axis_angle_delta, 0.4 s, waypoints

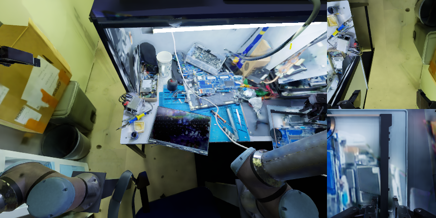R 415 -704 42, 5 -4 -100, 99 -10 6, 27. L 366 448 433, 49 -2 -87, 2 100 -1, 88. Camera 81 14 748, 42 4 -90, 5 -100 -2

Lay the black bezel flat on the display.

right position: -0.1 0.1 -0.5; rotation: 0.64 0.47 0.61 0.2; gripper: 2.4
